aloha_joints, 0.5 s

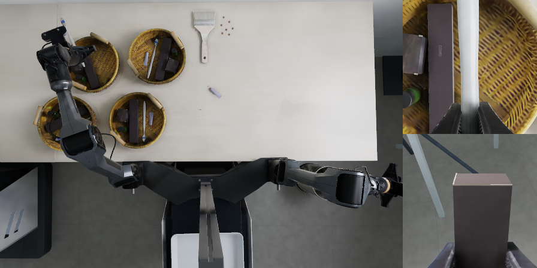R joints -98 99 -42 0 -20 5, -69 -737 124, -12 -83 -54, -97 20 -9, 27. L joints 19 113 -103 0 66 -1, 446 448 206, 33 11 -94, 33 -94 0, 10. Camera 110 2 1146, 4 1 -100, -3 -100 -1
[0.332, 1.976, -1.790, 0.005, 1.150, -0.024, 0.10, -1.719, 1.723, -0.727, -0.003, -0.342, 0.095, 0.27]

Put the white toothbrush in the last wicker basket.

[0.332, 1.976, -1.790, 0.005, 1.150, -0.024, 0.00, -1.804, 1.929, -0.670, 0.011, -0.851, 0.026, 0.24]
